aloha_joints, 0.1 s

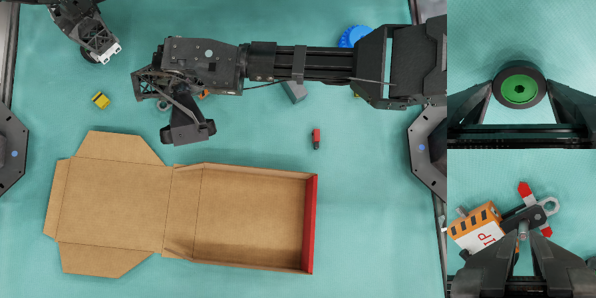R joints -10 43 -29 -7 70 -109, 116 80 68, 14 8 -99, -21 98 5, 12. L joints 47 8 39 -1 42 2, 226 257 24, 0 -1 -100, -70 -72 0, 60. Camera -160 13 786, 22 -2 -98, -1 -100 2
[0.821, 0.147, 0.676, -0.011, 0.733, 0.037, 0.90, -0.166, 0.750, -0.507, -0.128, 1.227, -1.898, 0.18]

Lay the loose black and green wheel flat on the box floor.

[0.821, 0.147, 0.676, -0.011, 0.733, 0.037, 0.29, -0.170, 0.752, -0.509, -0.127, 1.231, -1.892, 0.00]
